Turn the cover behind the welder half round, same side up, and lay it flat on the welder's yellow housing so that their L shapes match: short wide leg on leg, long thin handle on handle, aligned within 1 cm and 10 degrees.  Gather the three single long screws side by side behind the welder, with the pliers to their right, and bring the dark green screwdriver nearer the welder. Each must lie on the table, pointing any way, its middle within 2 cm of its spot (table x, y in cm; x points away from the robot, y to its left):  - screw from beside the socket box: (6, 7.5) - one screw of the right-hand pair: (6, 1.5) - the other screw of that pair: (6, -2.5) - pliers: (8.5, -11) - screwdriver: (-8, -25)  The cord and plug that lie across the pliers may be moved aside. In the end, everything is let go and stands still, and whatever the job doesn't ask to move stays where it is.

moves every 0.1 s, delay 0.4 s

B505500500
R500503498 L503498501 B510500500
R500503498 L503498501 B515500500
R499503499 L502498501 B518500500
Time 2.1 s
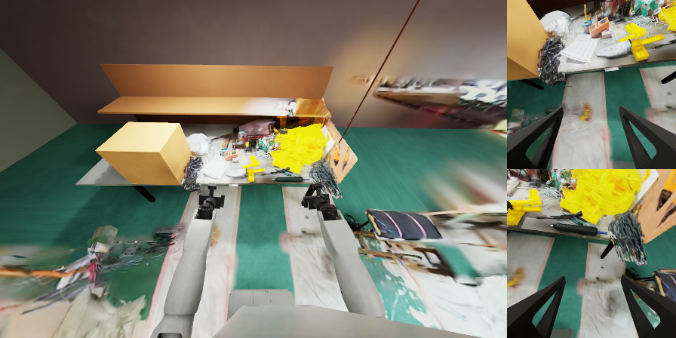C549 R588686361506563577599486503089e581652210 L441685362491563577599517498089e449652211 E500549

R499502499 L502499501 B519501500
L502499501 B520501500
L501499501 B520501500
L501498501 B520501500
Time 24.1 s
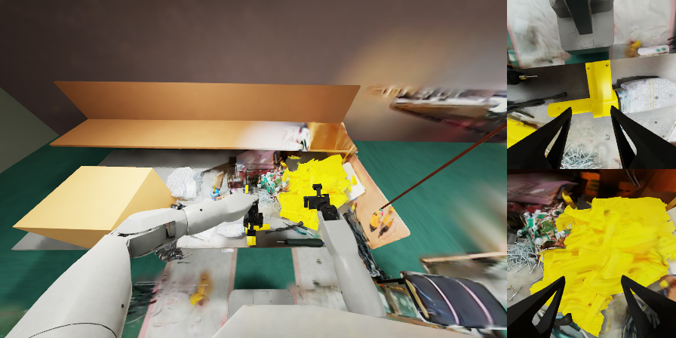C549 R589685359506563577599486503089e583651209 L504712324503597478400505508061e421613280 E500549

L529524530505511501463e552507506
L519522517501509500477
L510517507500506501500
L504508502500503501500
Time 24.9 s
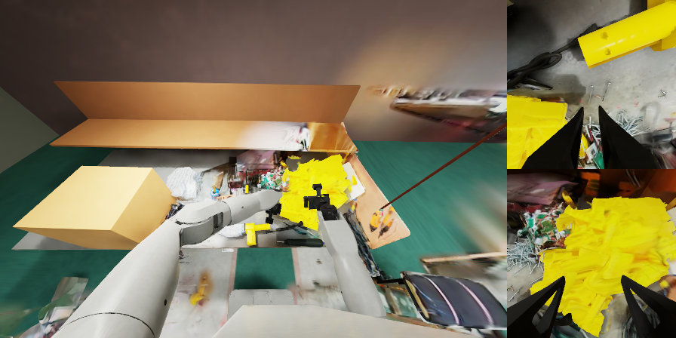C549 R589685359506563577599486503089e583651209 L531721348501600500404501528023e453616288 E500549

L497501500
hold
hold
hold
hold
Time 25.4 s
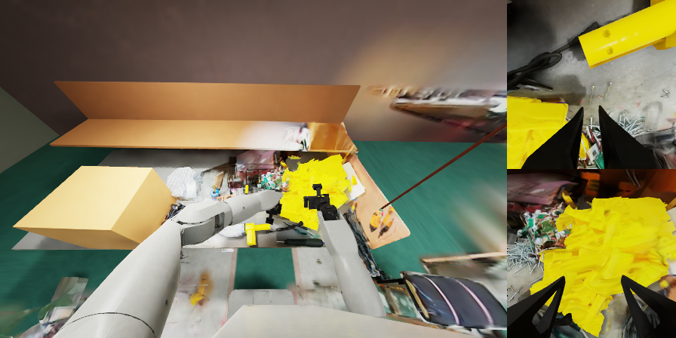C549 R589685359506563577599486503089e583651209 L531721348501600500404501529024e455617288 E500549

L499511498
L499523496
L500527495
L505527490
L509519491
L509512496e515510491
L507506498e509507493
L503504496
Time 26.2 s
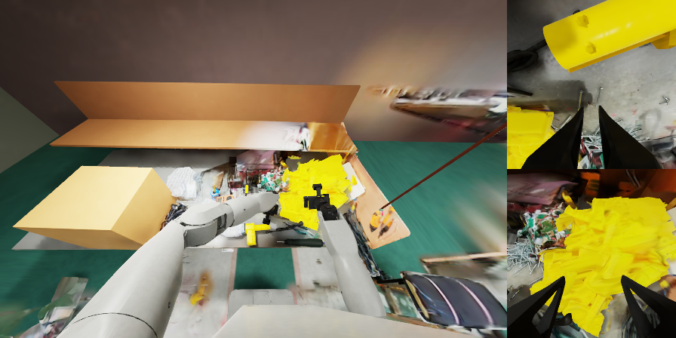C549 R589685359506563577599486503089e583651209 L526729349499600501404499527024e457618287 E500549

L503502495
L503501497
L503501497
L503501497
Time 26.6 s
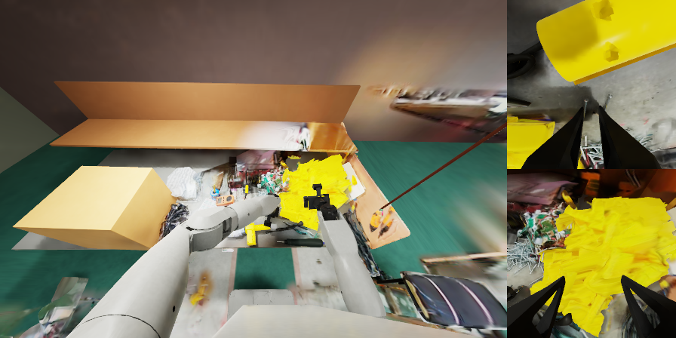C549 R589685359506563577599486503089e583651209 L528732348500600501404500528024e461621285 E500549

L503501498
L502501498
L503500499
hold
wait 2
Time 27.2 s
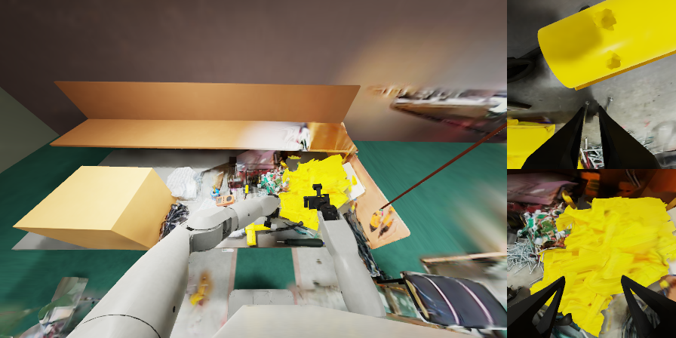C549 R589685359506563577599486503089e583651209 L529733347500600501404500528024e461621284 E500549

hold
hold
L499500500500500500493
L500500500499500500493
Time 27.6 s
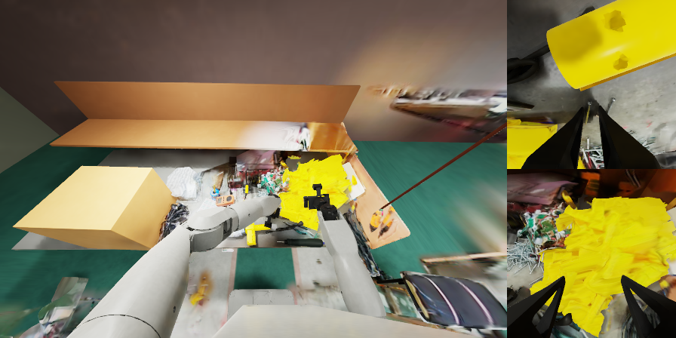C549 R589685359506563577599486503089e583651209 L529733347500600500404500528024e461621284 E500549

L500500500499500500479
L500500500500500500484
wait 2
L496489501
L494477501
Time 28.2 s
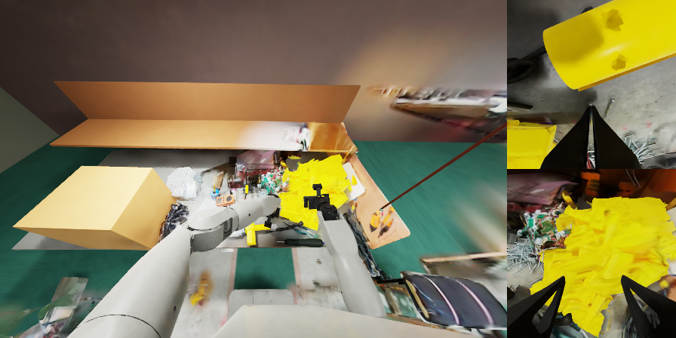C549 R589685359506563577599486503089e583651209 L529733347500600500404500528004e461621284 E500549

L478478500498495500497
L456485503498490501497
L434493503496487503497
L423499500495486503497
